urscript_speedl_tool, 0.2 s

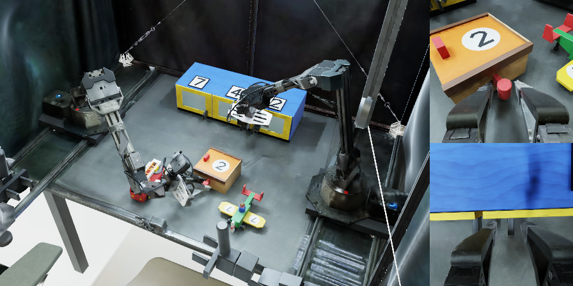R 138 1029 1193, 19 89 42, 90 1 -43, 28. L -29 1041 931, 84 36 41, 44 0 -90, 27. Camera 1076, 0 68 73, 100 0 0

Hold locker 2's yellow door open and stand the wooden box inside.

speedl(in_tool([0.001, -0.001, -0.001, 0.00, 0.00, 0.00]), a=5) # right
rq_move(149) # right
speedl(in_tool([0.001, 0.000, -0.003, 0.01, -0.01, 0.01]), a=5) # left
rq_move(156) # left
